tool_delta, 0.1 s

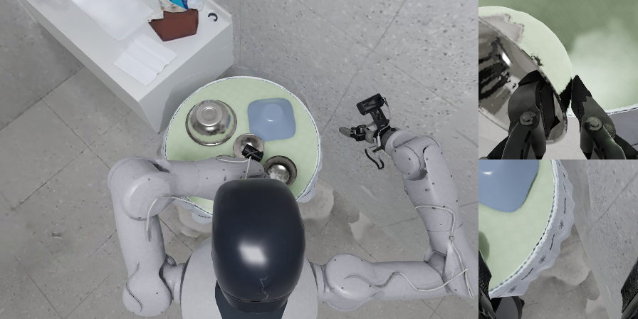R 368 908 441, -36 62 70, 89 0 45, 120. L -17 1058 273, -15 97 21, 85 23 -47, 10. Camera 1142, -1 95 32, 100 1 0

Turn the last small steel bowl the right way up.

R500500500500500500501 L502508503507500505490
